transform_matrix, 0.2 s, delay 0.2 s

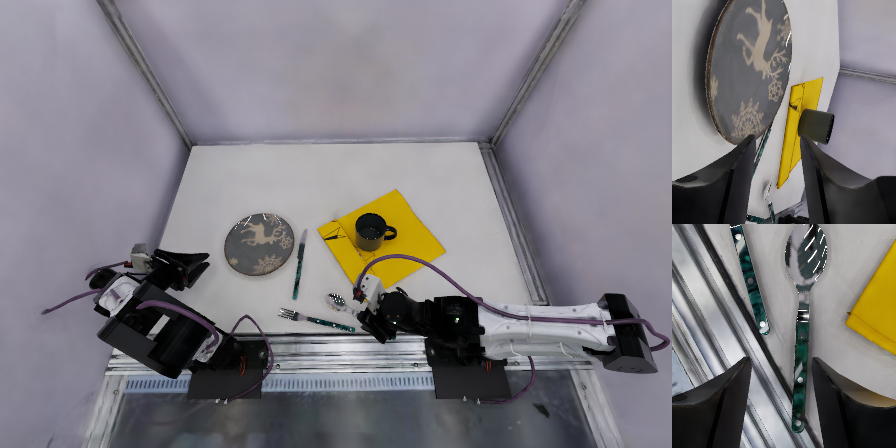R 69 -53 92, 31 66 -68, 87 -49 -7, 44. L 221 380 117, 84 -37 -40, 31 -27 91, 33. Camera -110 14 855, 51 1 -86, -1 -100 -2
right matrix: 0.379 0.871 0.313 0.069 0.569 -0.486 0.664 -0.053 0.730 -0.074 -0.680 0.092; gripper: 0.044
left matrix: 0.447 0.314 0.838 0.221 0.888 -0.266 -0.374 0.380 0.105 0.911 -0.398 0.117; gripper: 0.033

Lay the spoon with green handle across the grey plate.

right matrix: 0.380 0.823 0.422 0.089 0.601 -0.567 0.563 -0.071 0.703 0.039 -0.710 0.075; gripper: 0.043
left gripper: 0.032
